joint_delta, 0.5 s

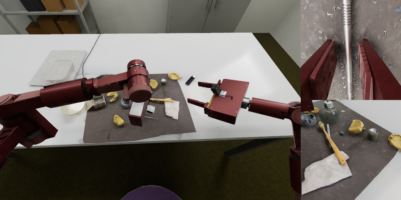R joints 145 -65 -90 -107 74 72 -38, 604 -185 130, 54 76 -38, 82 -57 1, 92. L joints -17 90 -9 -84 -71 97 20, 558 40 13, 1 1 -100, -98 19 -1, 18. Base. Head 0 58. Camera 296 0 560, 54 0 -84, 0 -100 0

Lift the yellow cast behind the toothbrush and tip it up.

L448525480571454513640533 B500500500
